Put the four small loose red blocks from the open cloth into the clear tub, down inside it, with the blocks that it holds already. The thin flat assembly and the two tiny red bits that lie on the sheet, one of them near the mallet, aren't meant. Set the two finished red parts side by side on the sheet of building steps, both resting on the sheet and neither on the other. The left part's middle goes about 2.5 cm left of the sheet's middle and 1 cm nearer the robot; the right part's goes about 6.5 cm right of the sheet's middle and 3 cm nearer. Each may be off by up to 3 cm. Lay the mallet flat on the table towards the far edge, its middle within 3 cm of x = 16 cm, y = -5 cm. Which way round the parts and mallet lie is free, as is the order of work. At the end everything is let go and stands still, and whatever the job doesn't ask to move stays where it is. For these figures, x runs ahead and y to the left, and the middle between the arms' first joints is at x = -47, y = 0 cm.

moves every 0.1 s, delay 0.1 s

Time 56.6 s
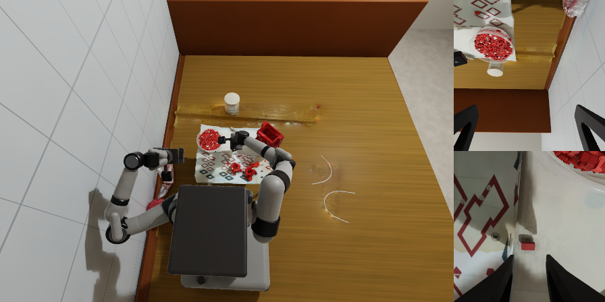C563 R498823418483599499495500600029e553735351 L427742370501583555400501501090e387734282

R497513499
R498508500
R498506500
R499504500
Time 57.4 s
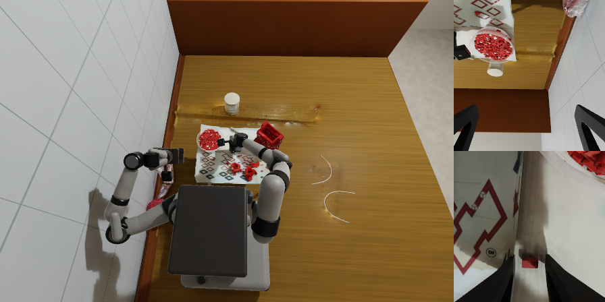C563 R497827417483599499495500600025e550738351 L427742370501583555400501501090e387734282

R501501500500500500493
R501501499500500500493
R500500499500500500493
R500500499500500500494
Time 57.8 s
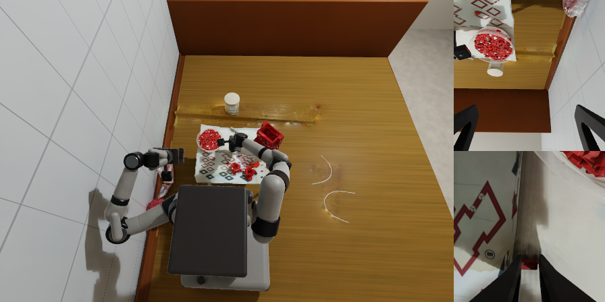C563 R497827417483599499495500600014e550738351 L427742370501583555400501501090e387734282

R501501500500501500495
R501501500500501500495
R500501499499500500495
R500500499499500500506
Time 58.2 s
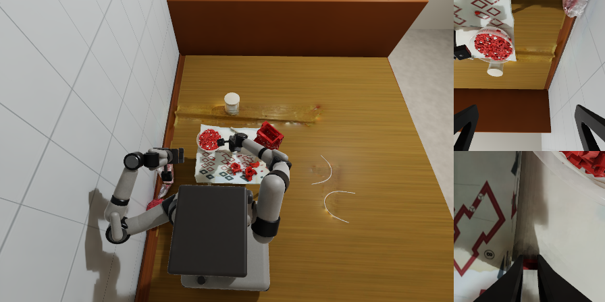C563 R497827418483599500495499600013e550738351 L427742370501583555400501501090e387734282

R500494499
R500488500
R498471502501500501500
R494456503503500502500
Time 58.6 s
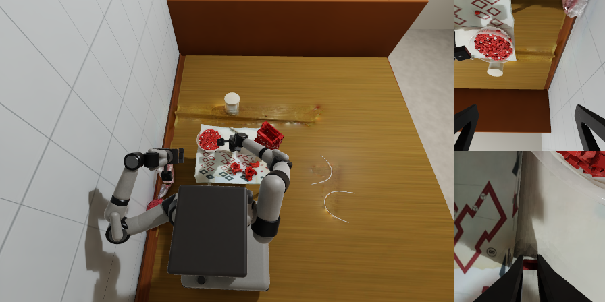C563 R497823417482598500496499600013e551736352 L427742370501583555400501501090e387734282

R482451507505501502500
R473455508505501502500
R454471509506500504500
R438481510507500505500
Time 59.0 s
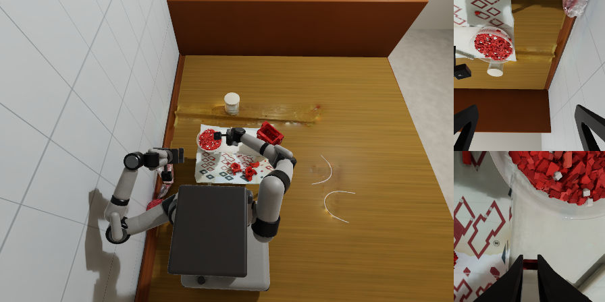C563 R488807420480598507497493600013e550732353 L427742370501583555400501501090e387734282

R433499510506500505500
R439512510505501504500
R456524505504500503500
R467527501503499502500
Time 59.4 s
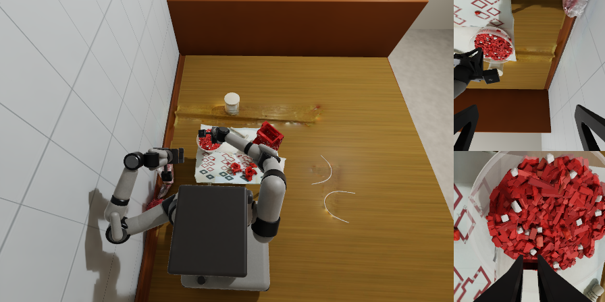C563 R465811425475596515499484599013e535736356 L427742370501583555400501501090e387734282

R482520500
R492514500
R496505502500500501514
R497501501500500501510
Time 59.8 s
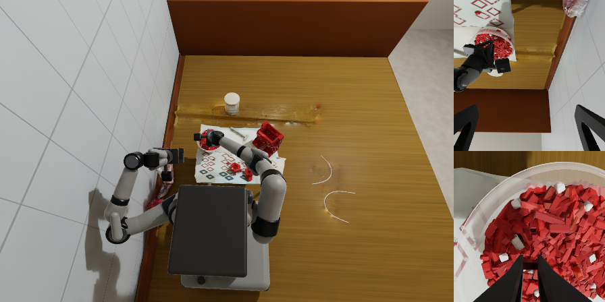C563 R461818425474595516499484599016e528739355 L427742370501583555400501501090e387734282

R498498501500500500506
R499498501
R499498501
R499499501
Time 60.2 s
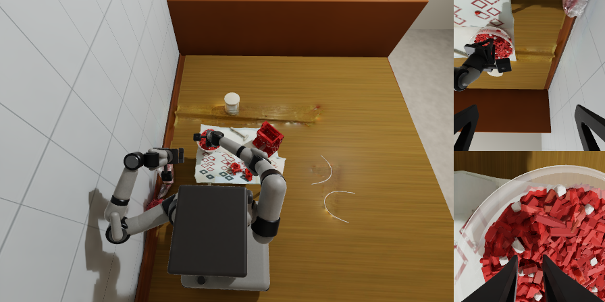C563 R461818424474595516499484599023e528740355 L427742370501583555400501501090e387734282

hold
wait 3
R502494501
R504488500
R513474499500497500500
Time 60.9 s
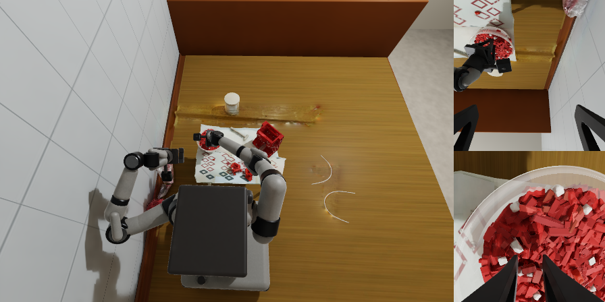C563 R461816425474595517499483598023e530738355 L427742370501583555400501501090e387734282

R523466496498495499500
R544471493497492497500
R559479489497490495500
R570493484496487494500
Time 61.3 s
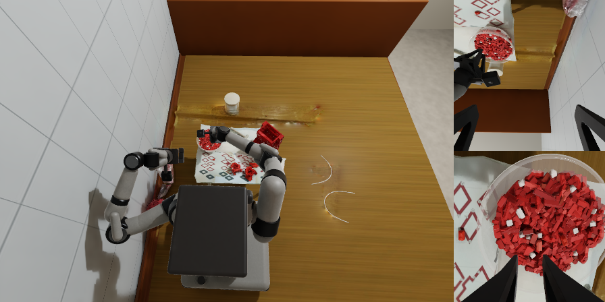C563 R473804422474596511487486598023e544732355 L427742370501583555400501501090e387734282

R571499483495486494500
R570503482495486495500
R567504481495486495500
R557517482495488495500
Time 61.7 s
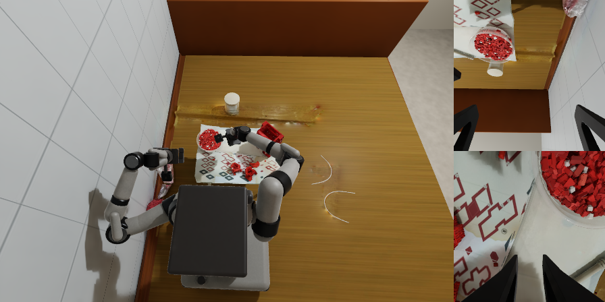C563 R500804414480598500466493594023e562725350 L427742370501583555400501501090e387734282

R546527486496490496500
R527534490497493498500
R516539490496495498500
R507531493497497499500
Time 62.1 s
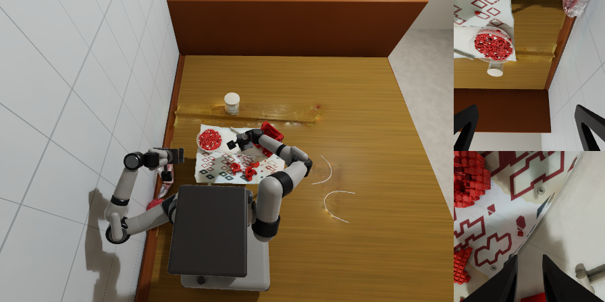C563 R514816411485599494456499590023e567725346 L427742370501583555400501501090e387734282

R496519495
R495507497
R496502500
hold
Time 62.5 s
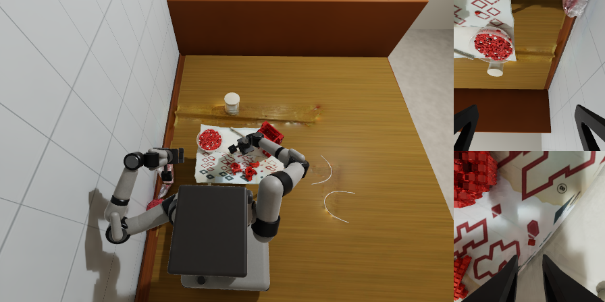C563 R513820409485599492455501589023e566728346 L427742370501583555400501501090e387734282

hold
hold
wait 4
R497505499
R495510498
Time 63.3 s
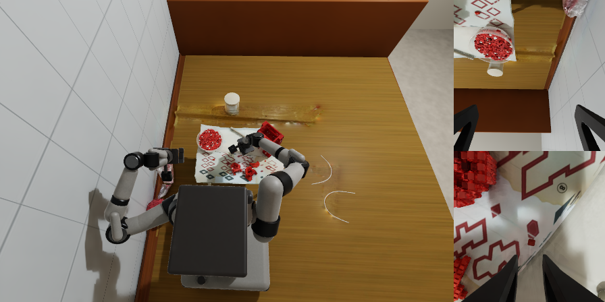C563 R513821409485599492455500589023e565729346 L427742370501583555400501501090e387734282

R494513497
R496512498
R498509499
R498506500
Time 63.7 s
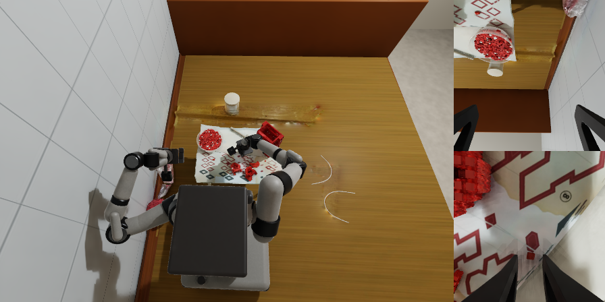C563 R511826409485599492455501589023e563731347 L427742370501583555400501501090e387734282

R498503500
R499502500
R500502500501500500495
R500501500500501500495
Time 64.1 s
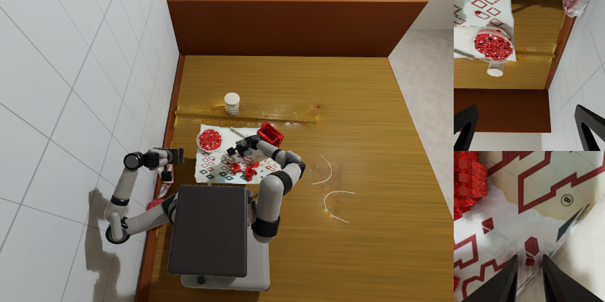C563 R511827409485599492454500589021e563732347 L427742370501583555400501501090e387734282

R500501499500501500493
R500500499500500500493
R500500499500500500494
R500500500500500500495
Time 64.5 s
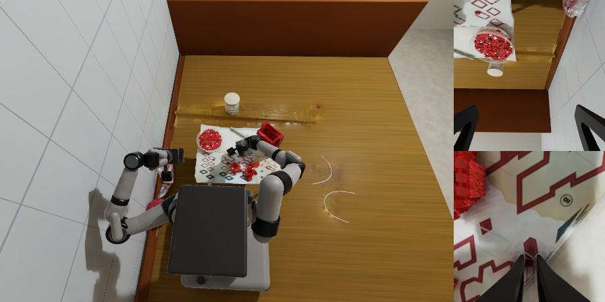C563 R511827409485599492455500589009e563732347 L427742370501583555400501501090e387734282

R500500500500500500495
R500500500500500500495
R501500500500500500495
R500493500500500500495
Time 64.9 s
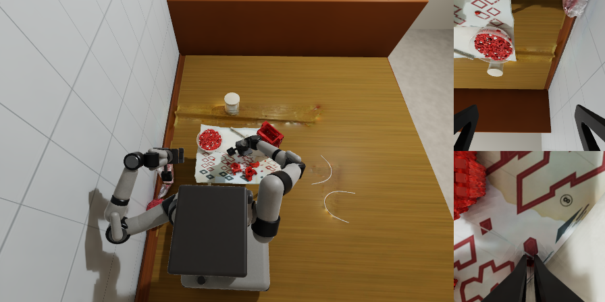C563 R511827409485599492455500589007e563732347 L427742370501583555400501501090e387734282

R500487499500500500506
R496470502501503501500
R494456505502506502500
R482452512504508504500
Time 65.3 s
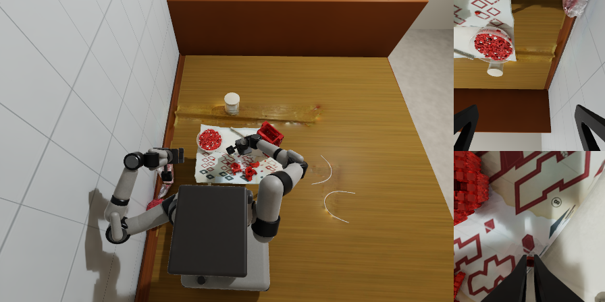C563 R508817409482598495459497591007e565729347 L427742370501583555400501501090e387734282

R473457516504510505500
R456473522505513507500
R441484526506514508500
R430493526507514509500
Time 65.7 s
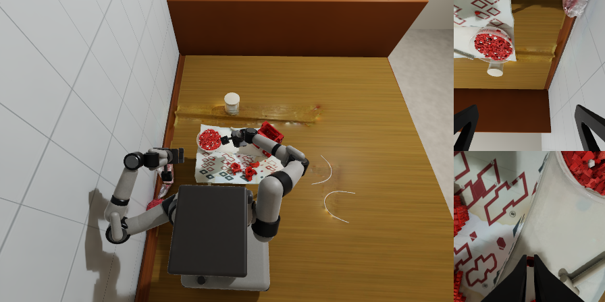C563 R494805419475597507476487596007e560728349 L427742370501583555400501501090e387734282

R433501524505514509500
R438511523505513508500
R440515522505512507500
R452524511503508505500
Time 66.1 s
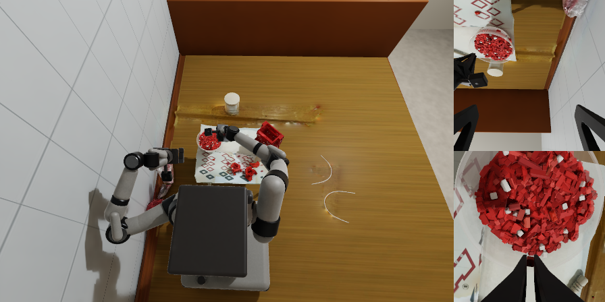C563 R471808430468592521498477597007e543736354 L427742370501583555400501501090e387734282

R464528504502505504500
R480522501501502502500
R491517499
R495506500500500501516
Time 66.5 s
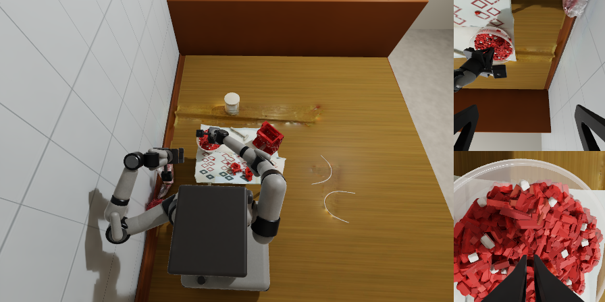C563 R462817431467591524503476597007e530742354 L427742370501583555400501501090e387734282

R497501501500500501516
R498499500500500501511
hold
hold
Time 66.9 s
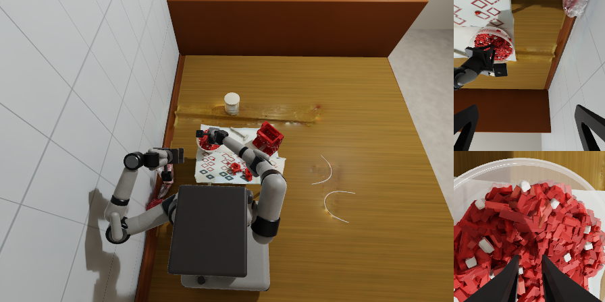C563 R462818431466591524503476597021e529742354 L427742370501583555400501501090e387734282

hold
hold
R499492500
R499484501
R502469496496498495500
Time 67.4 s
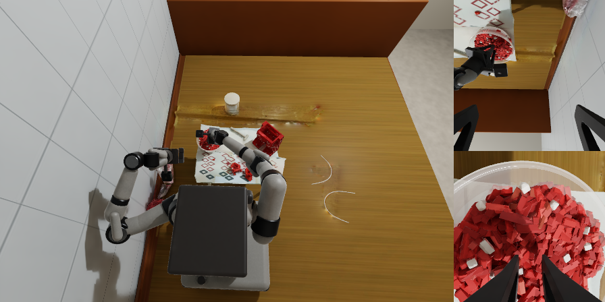C563 R461815432465591524504475597021e530740355 L427742370501583555400501501090e387734282

R507457492492497489500
R511456483490497486500
R516462475489496485500
R514478476492497489500
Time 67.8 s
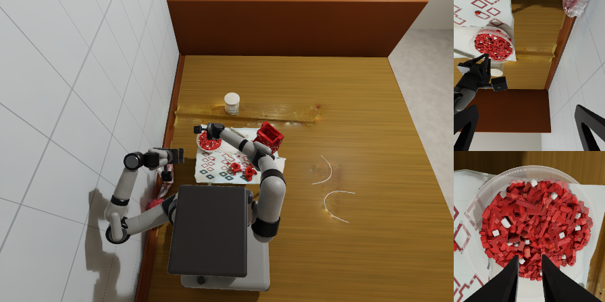C563 R464800424481598509496490599021e532731358 L427742370501583555400501501090e387734282

R515488487496499494500
R509495494498500497500
R505499497
hold
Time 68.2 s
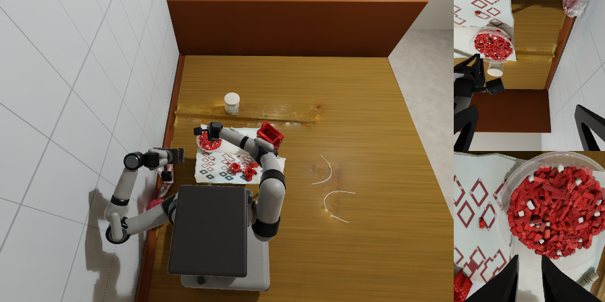C563 R468798421486599506495494600021e534726359 L427742370501583555400501501090e387734282

hold
hold
hold
hold
hold
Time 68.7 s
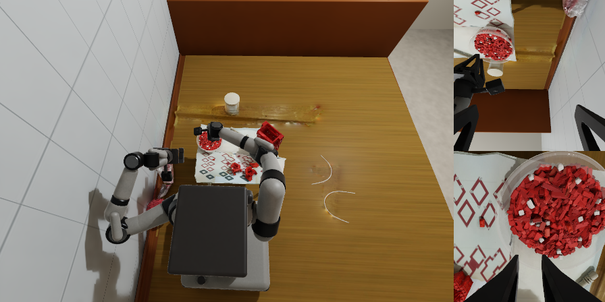C563 R468798420486599505495494600021e534726359 L427742370501583555400501501090e387734282

hold
hold
hold
hold
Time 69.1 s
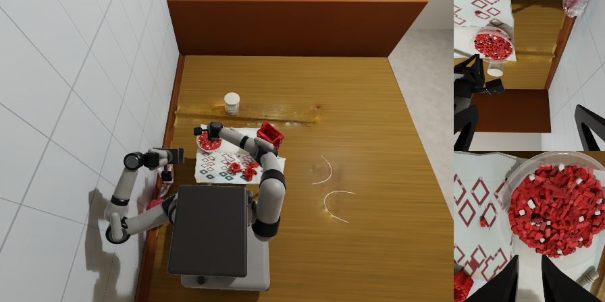C563 R468798420486599505495494600021e534726359 L427742370501583555400501501090e387734282

hold
hold
hold
hold
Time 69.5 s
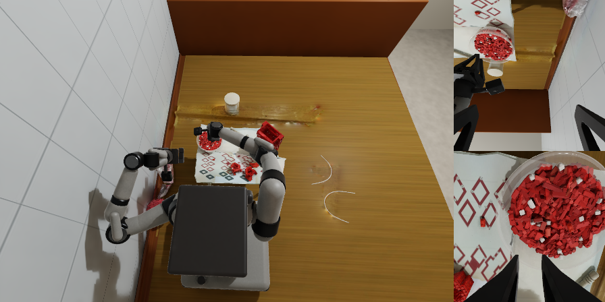C563 R468798420486599505495494600021e534726359 L427742370501583555400501501090e387734282

hold
hold
hold
hold
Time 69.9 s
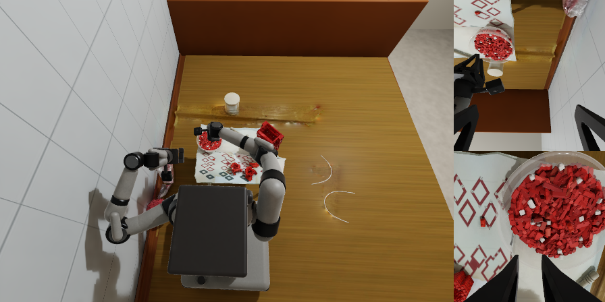C563 R468798420486599505495494600021e534726359 L427742370501583555400501501090e387734282

done
